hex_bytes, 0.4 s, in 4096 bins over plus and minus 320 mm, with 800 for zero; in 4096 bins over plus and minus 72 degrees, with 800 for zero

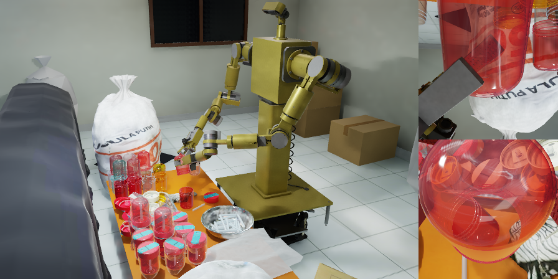R -149 782 1819, -39 53 -75, -61 46 65, 68. L -130 776 1772, -39 49 78, -89 0 -45, 83. Camera 997, 0 34 94, 100 0 0

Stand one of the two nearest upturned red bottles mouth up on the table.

81378C8118028008033E88047F880680180680A000
